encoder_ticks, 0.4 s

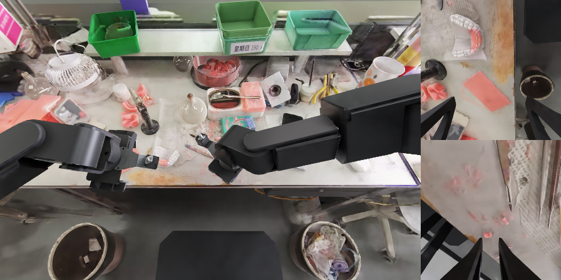R joints -59 17 108 -105 -68 -44 68, 410 -17 27, 1 1 -100, 78 -62 1, 20. L joints 23 -54 -44 120 36 -47 -81, 403 240 107, 25 0 -97, -96 12 -25, 85. Torso joints 36. Base. Camera 218 25 538, 51 2 -86, 1 -100 -2
1378,2246,3272,851,1275,1544,2823,20,2307,1436,1547,3409,2458,1510,1128,85,36,0,0,2048

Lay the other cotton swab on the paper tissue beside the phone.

1385,2245,3272,853,1275,1544,2823,19,2307,1436,1547,3409,2458,1510,1128,86,36,0,0,2048
